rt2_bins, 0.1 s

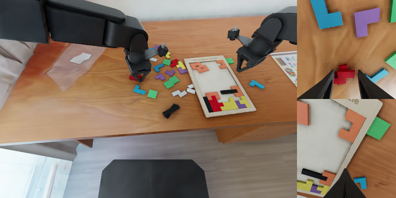R 554 -307 45, 0 0 -100, 54 -84 0, 0. L 547 63 19, 0 0 -100, -94 -34 0, 41. Base. Camera 219 25 409, 50 0 -87, 0 -100 0

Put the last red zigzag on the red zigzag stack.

0 128 128 128 128 128 128 255 127 129 129 129 129 128 144 128 128 128
